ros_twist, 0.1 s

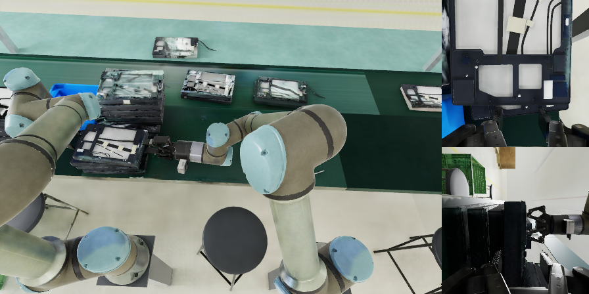R 382 308 108, 9 100 0, 0 0 100, 54. L 387 583 116, -1 0 -100, -100 9 1, 49. Camera -110 32 927, 52 0 -85, 3 -100 2

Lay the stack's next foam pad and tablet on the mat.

right_twist: {linear: {x: 0.002, y: 0.018, z: 0.089}, angular: {x: 0.00, y: 0.00, z: 0.00}}
right_gripper: {position: 0.053}
left_twist: {linear: {x: 0.005, y: -0.002, z: 0.007}, angular: {x: 0.00, y: 0.00, z: 0.00}}
left_gripper: {position: 0.050}
